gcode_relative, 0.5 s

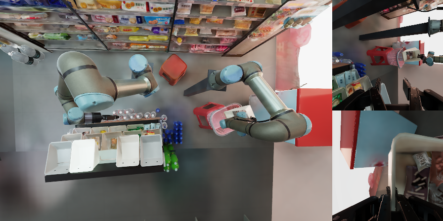R -275 -756 -297, 39 -66 -64, -32 55 -77, 7. L -364 461 -91, 6 -82 -57, 4 -57 82, 48. Camera -249 152 940, -3 -6 -100, 10 -99 6

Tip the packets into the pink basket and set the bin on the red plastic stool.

T1 G91 G1 X-28.2 Y48.7 Z-9.5 A-15.3 B-8.8 C0.9 S0.1
T2 G91 G1 X0.0 Y0.0 Z0.0 A0.0 B0.0 C0.0 S48.5
